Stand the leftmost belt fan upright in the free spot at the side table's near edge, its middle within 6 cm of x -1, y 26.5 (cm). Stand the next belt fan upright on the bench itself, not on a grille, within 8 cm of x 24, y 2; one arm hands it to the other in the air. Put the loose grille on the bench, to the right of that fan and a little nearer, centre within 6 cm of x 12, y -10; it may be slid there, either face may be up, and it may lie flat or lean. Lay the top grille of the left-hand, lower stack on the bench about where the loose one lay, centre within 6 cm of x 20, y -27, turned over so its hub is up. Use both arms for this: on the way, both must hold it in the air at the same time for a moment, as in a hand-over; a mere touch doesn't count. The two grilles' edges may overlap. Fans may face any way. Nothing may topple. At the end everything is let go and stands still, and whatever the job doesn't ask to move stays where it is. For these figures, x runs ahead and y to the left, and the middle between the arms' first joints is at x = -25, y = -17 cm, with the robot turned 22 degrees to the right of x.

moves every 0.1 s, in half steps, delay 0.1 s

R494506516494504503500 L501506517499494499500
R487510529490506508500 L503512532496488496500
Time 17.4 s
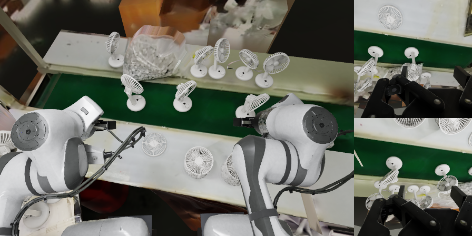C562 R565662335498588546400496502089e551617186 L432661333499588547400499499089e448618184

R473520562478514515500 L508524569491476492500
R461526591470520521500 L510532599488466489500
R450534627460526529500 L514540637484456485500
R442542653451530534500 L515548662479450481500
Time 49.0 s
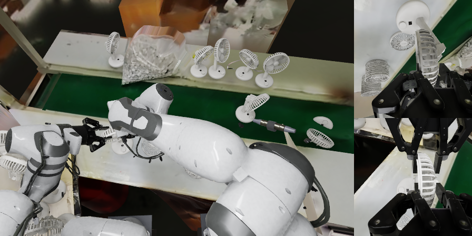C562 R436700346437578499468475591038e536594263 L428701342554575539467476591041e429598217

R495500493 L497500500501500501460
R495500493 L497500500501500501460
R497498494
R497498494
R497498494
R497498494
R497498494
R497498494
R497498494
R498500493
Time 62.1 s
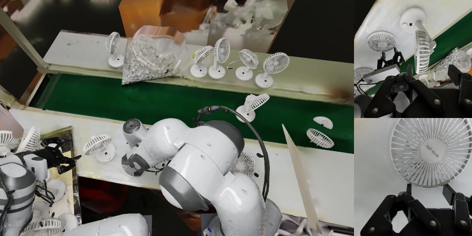C562 R458762337500600500423500564065e514611284 L397699325540574554442475578072e440602205

R501496499
hold
hold
hold
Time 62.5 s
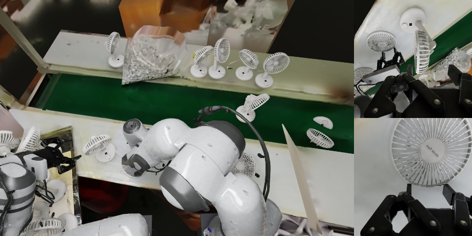C562 R458761337500600500423500564065e515610284 L397699325540575554442475578072e440602205

hold
hold
hold
hold
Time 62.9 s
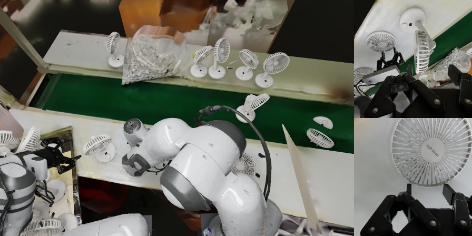C562 R458761337500600500423500564065e515610284 L397699325540575554442475578072e440602205

hold
R500484503 L518496501494502497500
R503466506 L536490503488504495500
R513434506 L572478504477506493500
R524406506 L602466504468508487500
R549390491496500496500 L635458506455510484491
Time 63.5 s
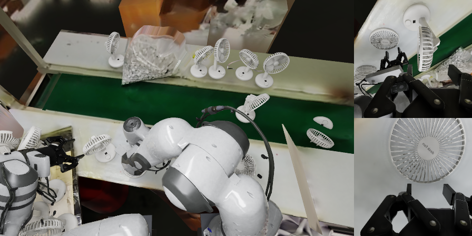C562 R458757339499600501424498565065e517608282 L403698325542576549444480580072e441602205

R568384478494498495500 L653458504447510481491
R594386456491498495500 L665466506440512480488
R615392439491498495500 L670476509435512479500
R628396427490500493500 L671492514429514477490
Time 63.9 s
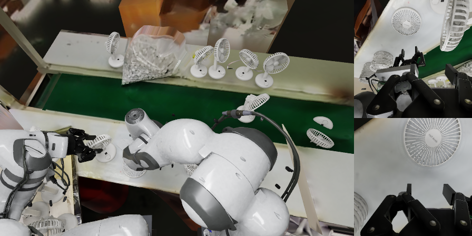C562 R467742338501600500424501565065e527600273 L425692326552581527448504585061e442600208

R635400420488500495500 L672506521427514474495
R642408418488502495494 L668524529422514473492
R647418418487504494494 L665540536419516473500
R653434417485504492479 L656556539418516471500
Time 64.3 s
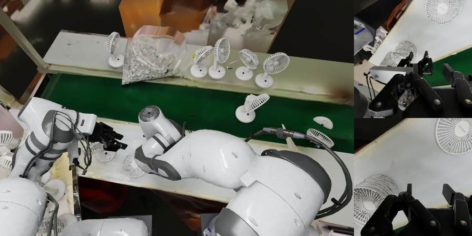C562 R487729329507600497426507567061e542593258 L451692328562579496457538582052e439595223

R655448419484504491484 L651570545418516471500
R656464423482504490471 L643586548416516470500
R658474427481504488480 L638596553416518470500
R655480430481504488471 L632610557418518471500
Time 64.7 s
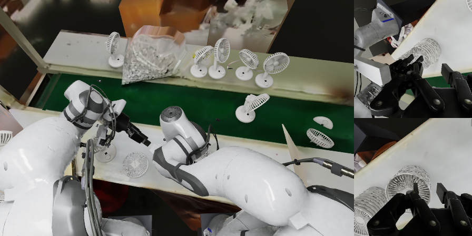C562 R510722319514598489430518569040e554591242 L473701331569563464470570564050e442593257

R650484433481504488476 L626620560419516470500
R629490441484504491474 L619630562422516470500
R608498449487502494484 L612634561423514468500
R579518461489500498489 L598626559431512469500
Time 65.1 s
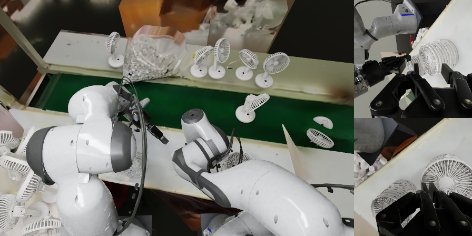C562 R533721310521596480435529570007e560593231 L491718336570537439483592535050e451609293

R558536469490500499500 L585614558438510470500
R534546480492498500500 L563584552451506474500
R515550492494498503500 L548556549461502475500
R504538501494496503500 L526522543474498481500
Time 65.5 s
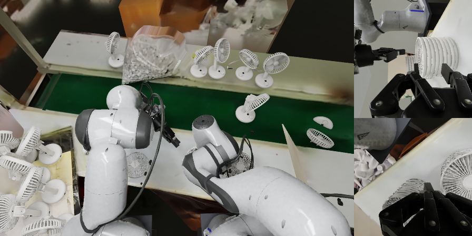C562 R542726304524594477437533571000e561594228 L504736340567512427492599509050e456635316

R499524507494498503500 L513498536484496485500
R498512511494498503500 L507482531491494486500
R496504513 L507476525492494488500
R496502513 L509476519492494488500
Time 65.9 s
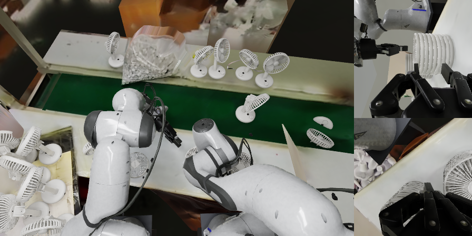C562 R543730303524594476437534570000e560593231 L505741342566506425495600503050e456645321

R496500513 L508480515492492488500
R496500513 L506486511494492489500
R496500510 L503494508495494493500
R496500507 L502498504
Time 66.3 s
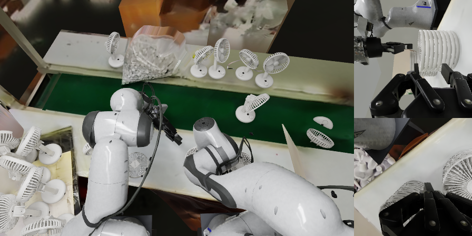C562 R543730305523594476436534569000e559593233 L506738344568500427499600500050e454647322

R496500502
R496500499 L504498498
R496500496 L504498498
R496498496
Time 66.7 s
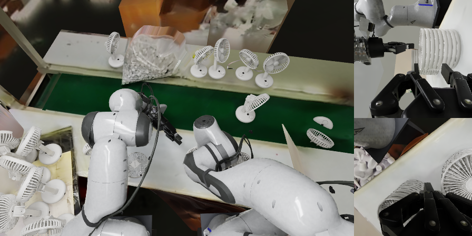C562 R543730306523594475436534569000e559592234 L506738345569499427500600499050e453648322

R496498496
R496498496
R496498496
R496498496
R496498496
R498498496
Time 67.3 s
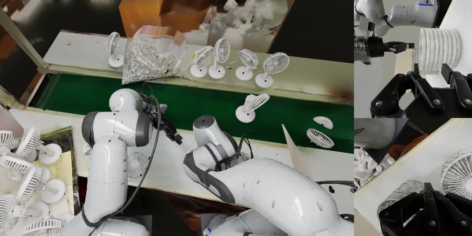C562 R543730305523594475436534569000e559592234 L506738345569499427500600499050e453648322

hold
hold
hold
hold
R501500496
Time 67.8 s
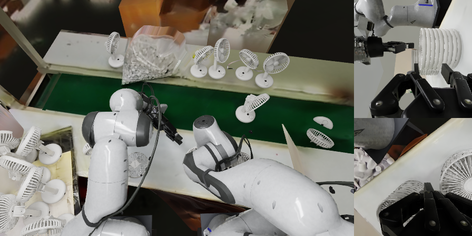C562 R542730305523594475436534569000e559592234 L506738345568499427500600499050e454647322

R501500496
hold
hold
hold
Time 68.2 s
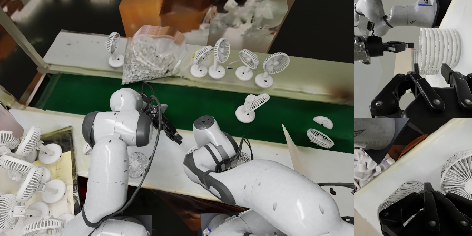C562 R543730305522594475436533569000e559593233 L506738345568500427500600499050e454647322

hold
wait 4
R500510500
R500518500
R500528500
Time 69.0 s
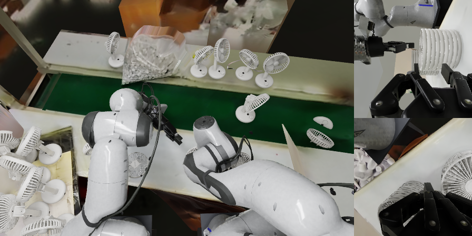C562 R543730305523594475436534569000e559593234 L506737344568500427500600499050e454647322

R499536501
R497542503
R499544504
R499536507
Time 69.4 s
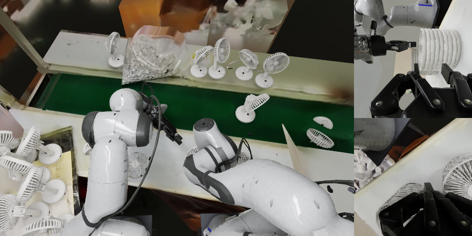C562 R542733304522594475435534568000e558592235 L506738345569500427499600499050e454647322

R500528508
R502520510
R501514511
R501512511
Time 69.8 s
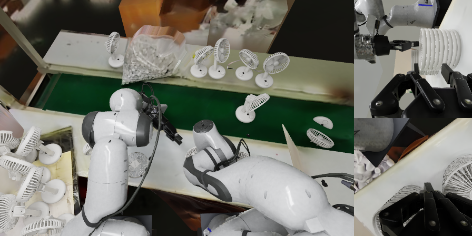C562 R542735303522594474435534568000e557592238 L506738345569500427499600499050e454647322

R501512511
R502510510
R505508507
R506504505
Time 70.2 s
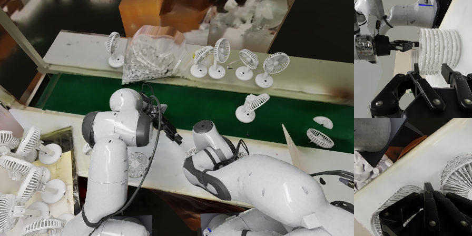C562 R542737304522594475436533569000e557592240 L506738345569500427499600499050e454647322

R506500505
R506498505
R503496506
R503496503
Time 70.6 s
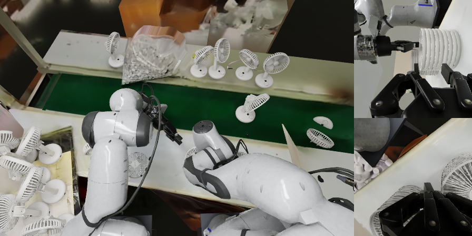C562 R542737304522594475436534569000e556591241 L506738345569500427499600499050e454647322

hold
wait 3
R494498503
R489498509
R482498516
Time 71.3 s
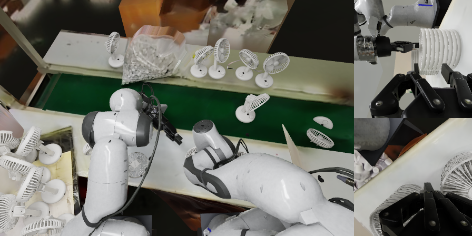C562 R542737305523594475436533569000e556591241 L506738345569500427500600499050e454647322

R478500521
R471502523
R469504523
R464504522
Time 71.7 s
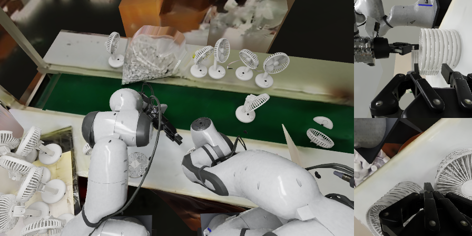C562 R541736308523594477436533569000e555591243 L506738344569500427500600499050e454647322

R461506522
R457506520
R457506520
R462506512
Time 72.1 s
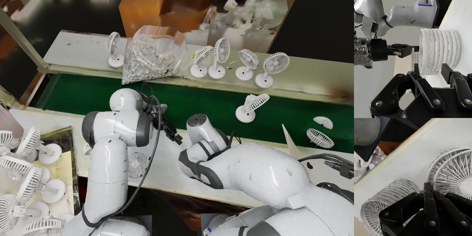C562 R538736312524594477436533569000e553591247 L506738344569500427500600499050e454647322

R472506504
R476506497
R480504492
R480502492
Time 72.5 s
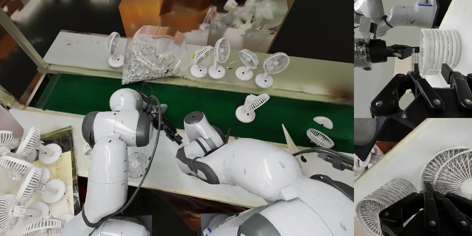C562 R537737314524594477436534569000e551591250 L506738344569500427500600499050e454647322

R480502492
R484502494
R490502496
R497500497
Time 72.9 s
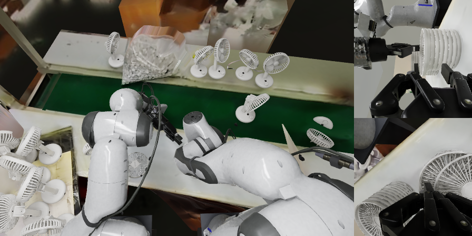C562 R534737314523594476436533569000e551591250 L506738344569500427500600499050e454647322

hold
hold
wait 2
R504486498 L508500488
R506474497 L517500478
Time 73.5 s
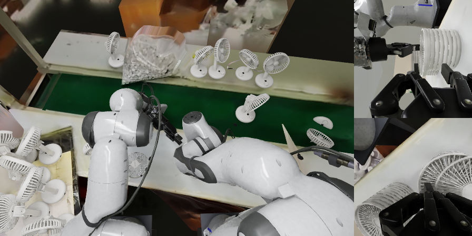C562 R534737313523594475436534569000e551591251 L506738344569500427500600499050e454647322

R507452495 L528498463500500500490
R508430491 L537494453503500500490
R509416490 L540492453503500500488
R509410487504498504500 L537488456
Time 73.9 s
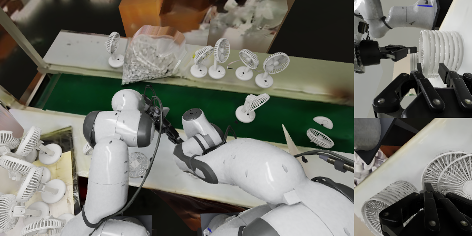C562 R535730313524593473437536569000e553591246 L510739339568500426500600500039e456645321

R509422487506496505500 L526488472
R508436488506496505500 L515490487
R507460490504496504500 L507490498500496500464
R505480491 L504492504500494500464
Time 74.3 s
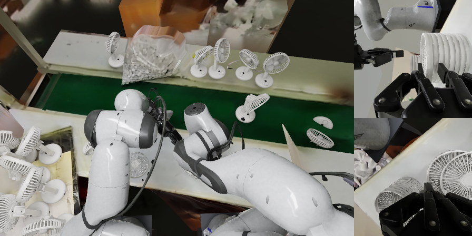C562 R536720312523594475437534569000e557592237 L513738334567500426499600500034e458642319

R505492491 L506494505500494500467
R505500491 L506494505500496500477
R504500493 L503496506500496500486
R504500493 L502498504500498500489
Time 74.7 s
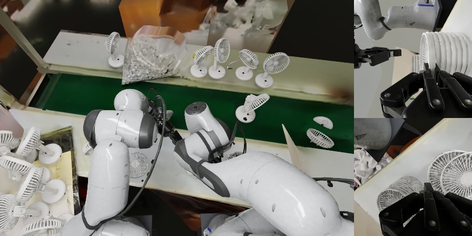C562 R536719312523594475437534569000e558592235 L513737335568501426500600500012e458641319

R504500493 L500498503499498499489
R504500496 L499498501499500499489
R503500497
hold
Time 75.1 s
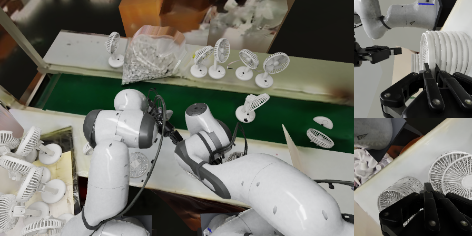C562 R536719311523594475436534569000e559592233 L513737335568501427500600500012e458641319

hold
hold
R500502503 L499488501
R499502504 L500478500
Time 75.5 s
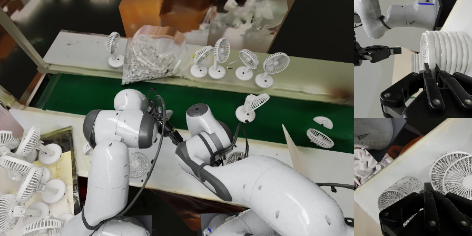C562 R536719311523594475435533569000e559593232 L513737335568501427500600500012e458640319

R499502504 L500468500
R499502504 L500462500
R499502504 L500468497
L498476496
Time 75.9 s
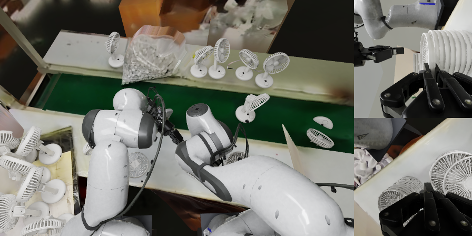C562 R536719311522594476436533569000e559593232 L513735336568501427501600501012e458639318

L498484496
L498490496
L498492496
L500494497
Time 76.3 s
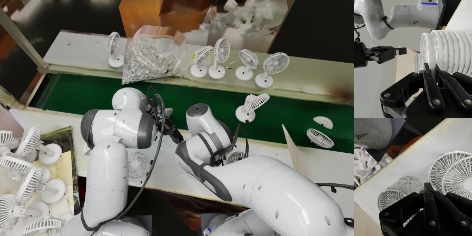C562 R536719311522594476435533569000e559593232 L513733335568500427501600501012e457638317

L499494499
hold
hold
hold
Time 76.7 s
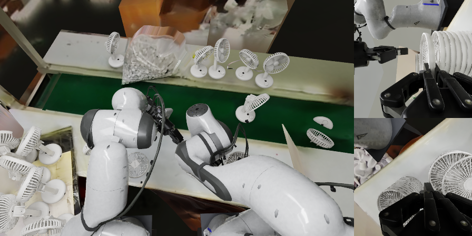C562 R536719311522594476435533569000e559593233 L513732335568500427500600500012e457637317

hold
hold
hold
R498490514500494503514 L489496512
R496482529502488507500 L477488525
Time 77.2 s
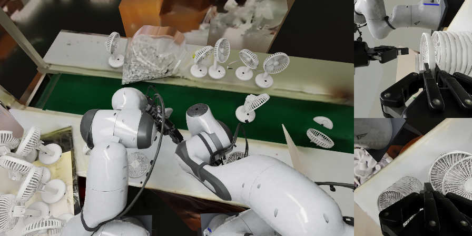C562 R536719311522594476435533568002e559593233 L513732335568500427500600500012e457637317

R491466554502474513508 L457476547496500504490
R488454576501464520500 L440466567493500507490
R485440600501452525506 L437466567487502515490
R480432617500444530510 L441474560481504521490
